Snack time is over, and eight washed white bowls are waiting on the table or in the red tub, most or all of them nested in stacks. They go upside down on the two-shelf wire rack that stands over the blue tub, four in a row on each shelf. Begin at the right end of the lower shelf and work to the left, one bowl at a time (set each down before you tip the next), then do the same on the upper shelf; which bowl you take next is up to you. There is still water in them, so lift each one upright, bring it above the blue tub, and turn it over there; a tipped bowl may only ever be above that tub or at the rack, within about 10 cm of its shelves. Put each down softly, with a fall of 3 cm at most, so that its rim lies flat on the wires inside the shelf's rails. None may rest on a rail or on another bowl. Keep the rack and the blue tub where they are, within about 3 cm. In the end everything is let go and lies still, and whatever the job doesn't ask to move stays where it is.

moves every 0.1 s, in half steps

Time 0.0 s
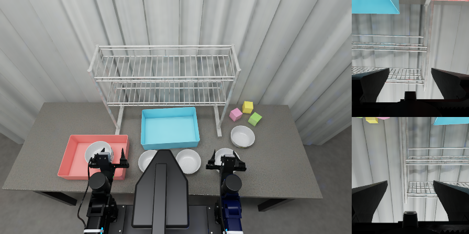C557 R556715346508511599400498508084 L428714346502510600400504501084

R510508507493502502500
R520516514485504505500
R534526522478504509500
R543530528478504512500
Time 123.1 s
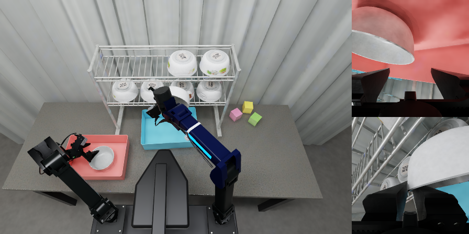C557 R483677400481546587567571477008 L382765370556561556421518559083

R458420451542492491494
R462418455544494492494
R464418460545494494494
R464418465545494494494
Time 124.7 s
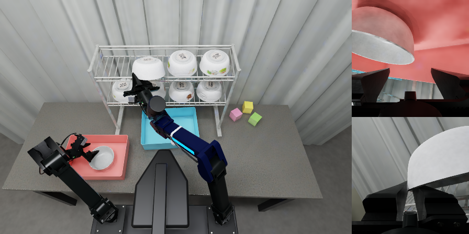C557 R455648403454464581566547559008 L382765370556561556421518559083

R492514523507498498494
R495520526
R493524524503500497494
R493518519
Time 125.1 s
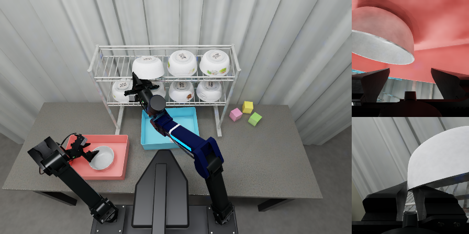C557 R455651407453462580566545560008 L382765370556561556421518559083

R495512514
R496510513504500499494
R496512513
R497514514
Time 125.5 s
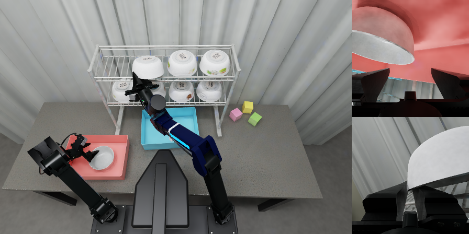C557 R454653409452461579565545561008 L382765370556561556421518559083

R497514514
R496508510
R497506506
R497504503
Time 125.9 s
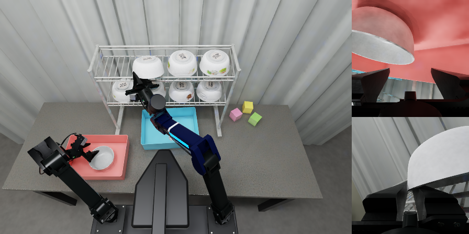C557 R454654410452461579565544562008 L382765370556561556421518559083

R497504503
R497504503
R497504503
R499504501
hold
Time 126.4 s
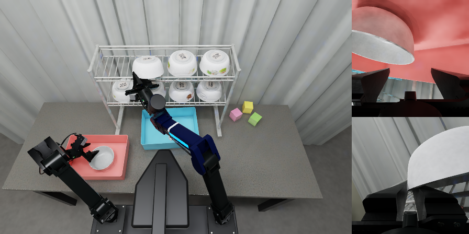C557 R454654411452461579565544562008 L382765370556561556421518559083

hold
hold
R500502500494500500514 L503530500500500500460
R500504500486500500513 L508560500500500500460
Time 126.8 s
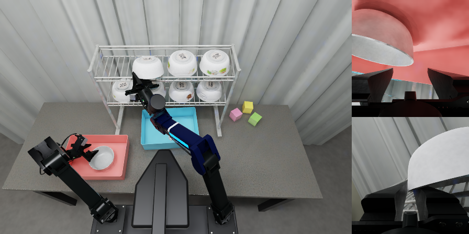C557 R454654411452462579566544561014 L382768370556561557421517559060

R499504501486500500510 L510558498500500500460
R500508497482500502500 L504526501500500500460
R500518492477500500500 L497504506501500501463
R498522484475500500500 L500502503500500500479
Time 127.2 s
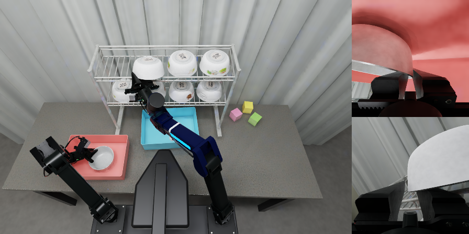C557 R454654410452470583566550556020 L383773370556561556421517559007

R497528480475498500500 L500502500500500500494
R498542473482498499500 L500502500500500500494
R499554469489500500500 L500502500500500500494
R518540456483502509500
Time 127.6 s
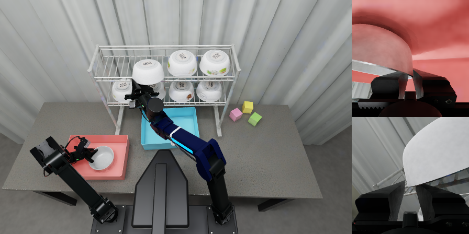C557 R454662404452478585566555552020 L383773370556561556421517559007

R536522443473502519500
R536502457478504520500
R539500463475504520500 L500484500
R546512461466502520500 L500470500
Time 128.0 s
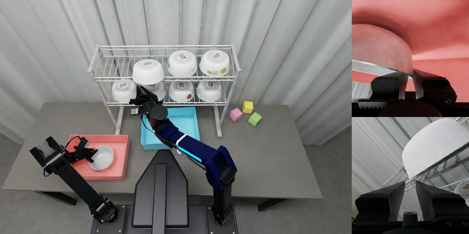C557 R461660395456483588559569543020 L383772370556561556421517559007

R536508468472502515500 L501470501
R524484487471502519500 L511450505
R517476500464502520500 L521430510500498497494
R515480525461504523500 L531420519500494497494
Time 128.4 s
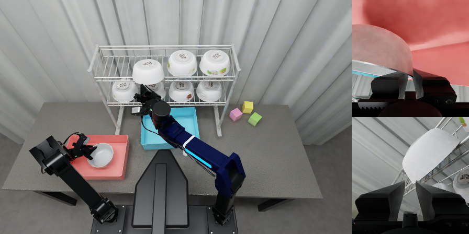C557 R466653393458492590549582530020 L385763371555562557421516559007

R511490546462504525500 L537426522499492496494
R505518544469504515500 L529452516499494496494
R498532548477500506500 L529454519500494497494
R497522558486500506500 L536448521499492499494
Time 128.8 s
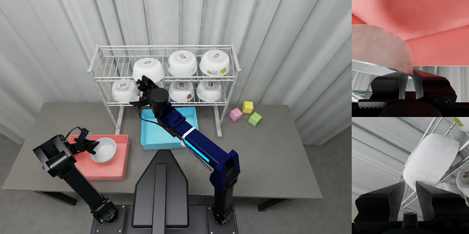C557 R467651402460501592541590517020 L391753374554562558419518556007

R502518549489500503500 L529452522
R501518548490500502500 L530452524501494499494
R497514555494498500500 L536452521500492497494
R499518547 L530456521501494499494
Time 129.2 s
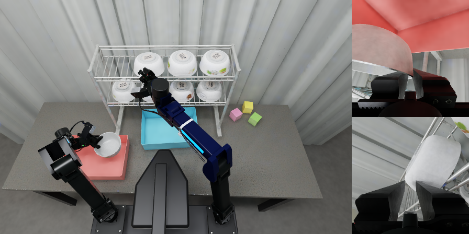C557 R467652413461502592539591515020 L398745378552562559418518554007

R499520535493500499500 L533454523501492499494
R498514528 L539450523499490499494
R499512521 L531454522500492500494
R500516511 L533454523503492500494
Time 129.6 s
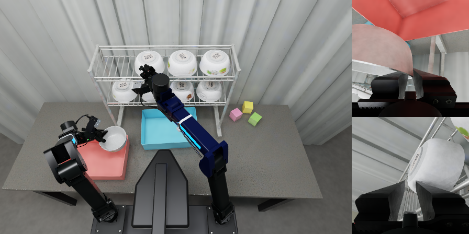C557 R467652418461502592540591515020 L406737382550562560416519551007

R497514506 L537454522500490500494
R497514503 L531458522503492500494
R500504486486502509500 L531456522506492500494
R502494472478502517500 L530460521503490500494
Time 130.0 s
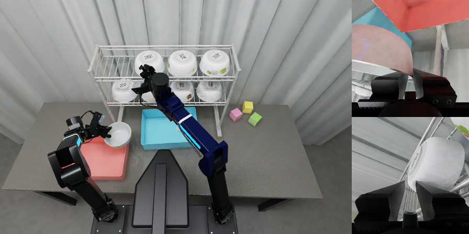C557 R467652417461505592537592512020 L413731385548562562414519547007

R502486466478502520500 L534456522504492501494
R502490477485502513500 L519468515504496501494
R502496480485504510500 L507476513504494501494
R504502479485504510500 L507478513504494501494
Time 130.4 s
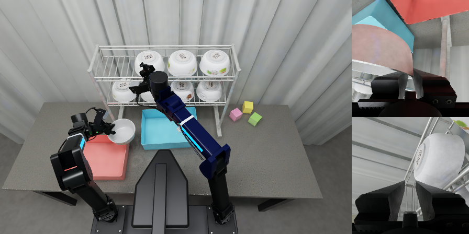C557 R467647412461508592529596504020 L418727386546563563413519545007

R501498476485502510500 L512474514504496501494
R502494480487502510500 L509476511
R504498484487502507500 L504478510
R504502484489502506500 L504478510506496503494
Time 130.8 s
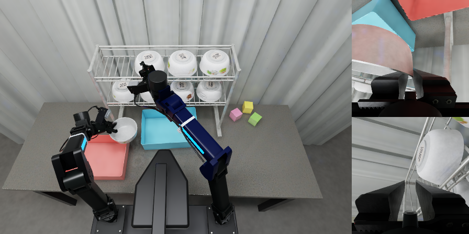C557 R467645409461511591524597499020 L420726387545563563412519544007

R504500484490502507500 L506478511506496503494
R501500484490502507500 L504478513507498501494
R501500487492502506500 L503480511506498500494
R503502491493502504500 L499480510506498500494
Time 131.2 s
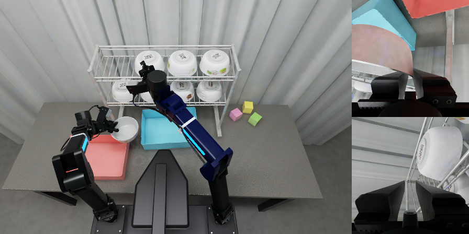C557 R467643407461512591521598496020 L422725388545563563412520543007

R503506494496502501500 L499482510507498501494
R503508497 L497482509506498503494
R501508496 L497482509506498503494
R500510497 L496484507506500503494
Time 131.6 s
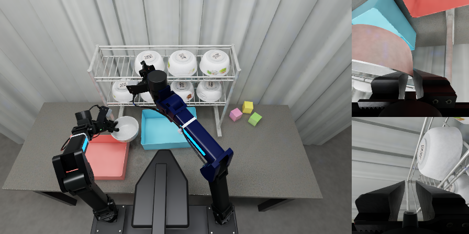C557 R468643407461512591520598496020 L422724388545563564412519543007

R500510497 L496484507507500501494
R500508500 L497488506
R500506500 L497492506
L499496501
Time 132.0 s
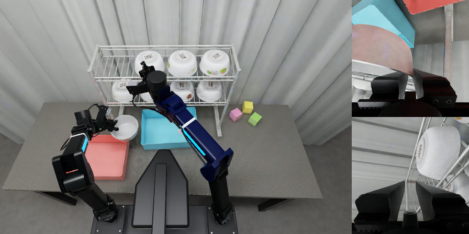C557 R468644406462513591520598495020 L421723389544562565411518543007

hold
hold
hold
hold
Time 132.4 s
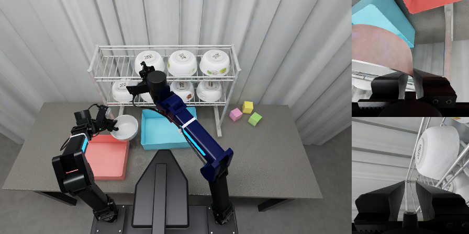C557 R468644406462513591520598494020 L421723389544562565412518543007

hold
R520502486494502509540 L523482508500496500494
R538502472490504516540 L546464516500492500494
R532494481495504514540 L538470515501492501494
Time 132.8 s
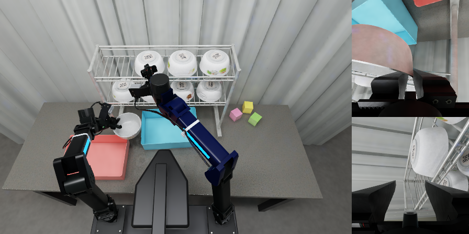C557 R471645403462516591516598490060 L427718390544561566411518542007

R539494480496506518531 L536472515501490501494
R549508469492506520518 L538472518497486503494
R560506461491508524506 L554460522500488503494
R545492474496506521500 L537470516500490500494
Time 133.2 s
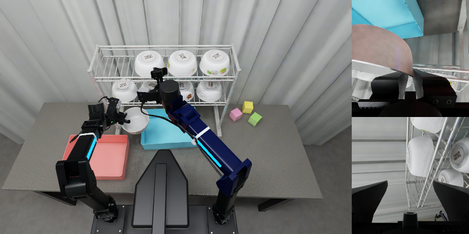C557 R480646396464516592504599484084 L437712393541560569410517539007

R542498474496506521500 L531474514499486501494
R549512467493508524500 L540472516499484504494
R559510459492508526500 L557460519501486504494
R543496472496506521500 L537470514503488503494
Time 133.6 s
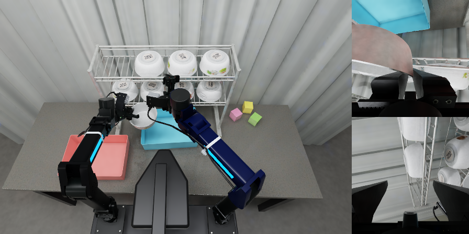C557 R490649389466516593490597479084 L446706396537560571407516534007

R542502474496506521500 L531474514503486503494
R549516467495506523500 L541470515503484506494
R559516459495508526500 L555458517506484506494
R539502471499506521500 L537472514504486504494
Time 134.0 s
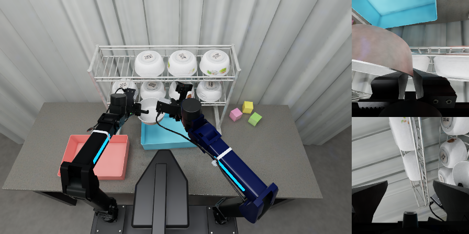C557 R499652382469516594477594477084 L456699398532558575406514530007

R536506474498504523500 L531476514503484506494
R546518470496506524500 L540472513504482507494
R555520461496508527500 L555462515507482507494
R536506474499504521500 L536472512504486504494
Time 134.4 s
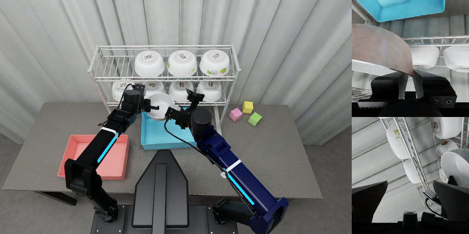C557 R508656376471514595463589475084 L467693400526557578404511524007

R534510477499504521500 L531476511506484506494
R539522471496506524500 L538472512507480507494
R548526465496508527500 L557462513510482507494
R534512477499506521500 L536474509507486507494
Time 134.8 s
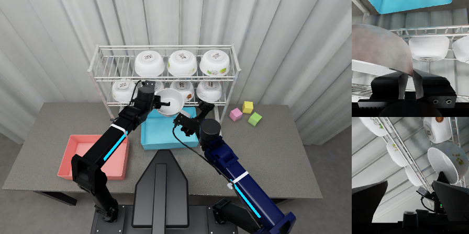C557 R516661370474513596450583475084 L477688401520554582402508519007

R532518478498506523500 L524478507507484507494
R541530472498508528500 L526478508507482507494
R545532471498508528500 L533474507509484506494
R545530471499508530500 L518484504510506532494
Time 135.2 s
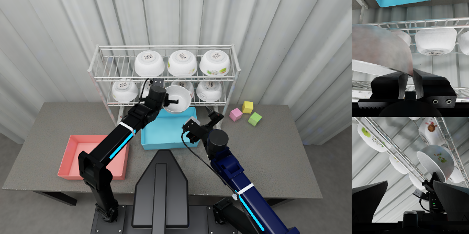C557 R524668365478512597436573476084 L485684402515552584401503515007

R543536470499508530500 L496496504511524561494
R534528477499508524500 L486500506510524562494
R532528478500508525500 L489498506513536576494
R539536474501510531500 L490496504516550596494
